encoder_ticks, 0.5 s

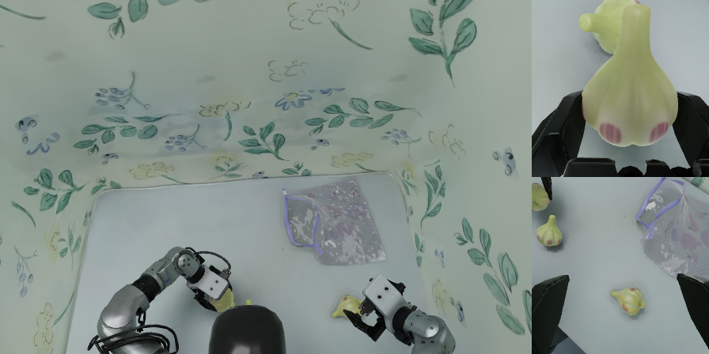R joints 44 -70 -100 -41 76 68 59, 160 -215 263, 53 47 -71, 66 -75 0, 82. L joints -81 67 -90 7 -34 -17 -72, 208 99 70, -40 -48 -78, -80 60 4, 57. Camera 17 -23 1070, 48 -1 -88, -4 -100 -2
2545,1253,907,1580,2910,2826,2723,82,1127,2809,1029,2131,1663,1856,1229,57

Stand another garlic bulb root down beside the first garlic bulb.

2545,1253,907,1580,2910,2826,2723,82,1164,2775,1037,2198,1634,1794,1217,52
